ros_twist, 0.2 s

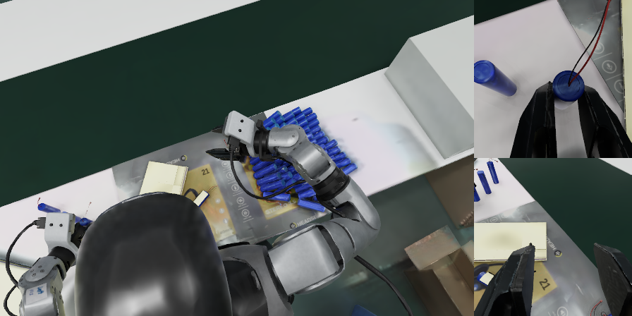R 286 -97 166, 51 77 -38, 84 -54 4, 45. L 245 235 58, 66 -32 -68, -41 -91 2, 18. Camera 8 -55 764, 35 -12 -93, -36 -93 -2

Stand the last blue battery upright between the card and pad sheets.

right_twist: {linear: {x: 0.001, y: 0.000, z: -0.001}, angular: {x: 0.00, y: 0.00, z: 0.00}}
right_gripper: {position: 0.047}
left_twist: {linear: {x: -0.002, y: -0.003, z: -0.008}, angular: {x: 0.00, y: 0.00, z: 0.00}}
left_gripper: {position: 0.000}
